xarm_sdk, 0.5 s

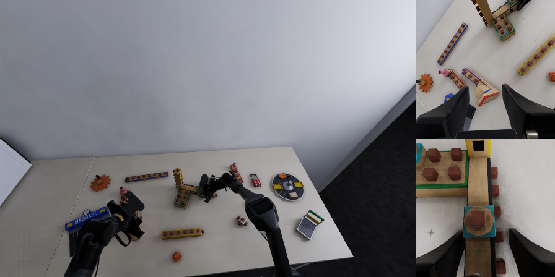R 450 0 13, 15 58 -80, 97 -25 -1, 59. L 227 266 271, 53 -7 -85, -60 -74 -31, 47. Camera -40 7 971, 69 -4 -72, -3 -100 2
right.set_servo_cartesian([450.2, 0.3, 12.7, -179.6, -36.9, 75.2])
right.set_gripper_position(501)
left.set_servo_cartesian([227.3, 266.0, 271.0, -159.9, -25.5, -47.8])
left.set_gripper_position(401)

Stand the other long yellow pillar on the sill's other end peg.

right.set_servo_cartesian([411.8, -16.7, 81.9, -180.7, -38.2, 76.8])
right.set_gripper_position(397)
left.set_servo_cartesian([227.3, 266.2, 271.2, -159.9, -25.5, -47.8])
left.set_gripper_position(402)
